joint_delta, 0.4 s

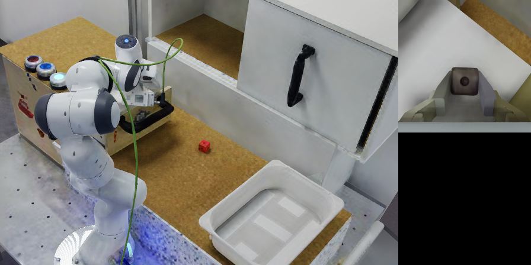R joints 18 -25 18 -146 12 143 36, 392 294 147, 31 22 -92, 62 -78 2, 36. Camera -631 -868 1279, 59 48 -65, 67 -74 5

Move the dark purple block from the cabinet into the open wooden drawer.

R507498494498527507474464
